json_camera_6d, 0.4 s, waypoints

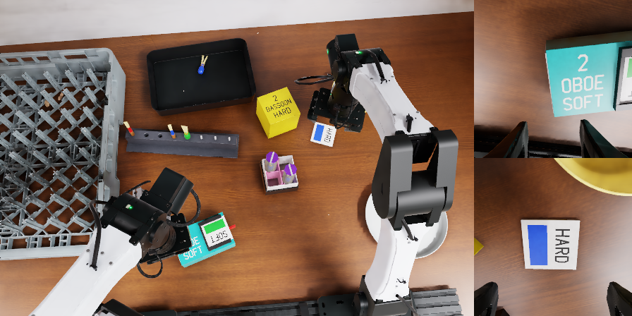R 222 -83 931, 0 32 95, 96 26 -9, 73. L -133 175 795, 5 35 93, 95 -31 6, 36. Camera 915, -1 -36 -93
{"right": {"position": [0.222, -0.083, 0.931], "rotation": [0.279, -0.909, 0.311, 0.960, 0.262, -0.094], "gripper": 0.073}, "left": {"position": [-0.133, 0.175, 0.795], "rotation": [-0.313, -0.883, 0.350, 0.948, -0.311, 0.064], "gripper": 0.036}}

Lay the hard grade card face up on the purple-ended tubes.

{"right": {"position": [0.215, -0.069, 0.940], "rotation": [0.281, -0.899, 0.336, 0.959, 0.259, -0.111], "gripper": 0.074}, "left": {"position": [-0.143, 0.183, 0.808], "rotation": [-0.374, -0.863, 0.338, 0.927, -0.352, 0.127], "gripper": 0.035}}
